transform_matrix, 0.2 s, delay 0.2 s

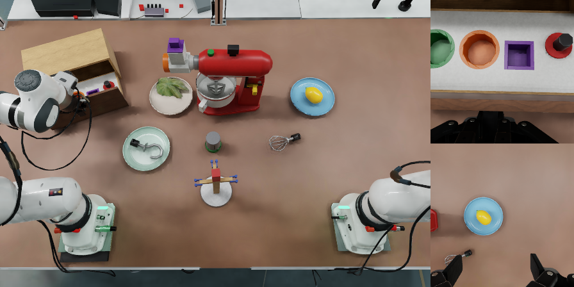R 543 -491 489, -3 -7 -100, -1 -100 7, 89. L 410 588 110, 25 10 -96, 35 -93 0, 19. Camera -106 22 1058, 36 1 -93, 0 -100 -1
right matrix: 0.999 -0.007 -0.034 0.543 -0.010 -0.998 -0.067 -0.491 -0.033 0.067 -0.997 0.489; gripper: 0.089
left matrix: 0.900 0.355 0.252 0.410 0.341 -0.935 0.098 0.588 0.270 -0.003 -0.963 0.110; gripper: 0.019

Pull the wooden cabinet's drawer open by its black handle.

left matrix: 0.902 0.354 0.245 0.399 0.341 -0.935 0.097 0.583 0.264 -0.004 -0.965 0.110; gripper: 0.000
